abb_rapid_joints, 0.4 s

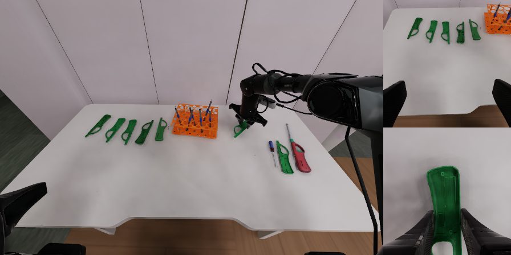R joints 13 134 -104 -18 56 71, 490 -236 44, 18 -19 -96, -71 -70 1, 31. L joints 2 0 -27 -2 67 2, 102 299 252, 80 -1 -60, -1 -100 1, 99. Camera 22 2 479, 71 1 -70, 2 -100 1
T_ROB_R: MoveAbsJ [12.8,134.4,-104.5,-17.5,56.4,70.6], vmax, fine, tool0;
T_ROB_R: g_MoveTo 31.1;
T_ROB_L: MoveAbsJ [1.8,0.0,-26.9,-2.0,66.9,2.1], vmax, fine, tool0;
T_ROB_L: g_MoveTo 99.4;

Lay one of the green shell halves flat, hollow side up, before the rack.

T_ROB_R: MoveAbsJ [12.9,133.9,-105.8,-16.6,58.1,69.6], vmax, fine, tool0;
T_ROB_R: g_MoveTo 22.3;
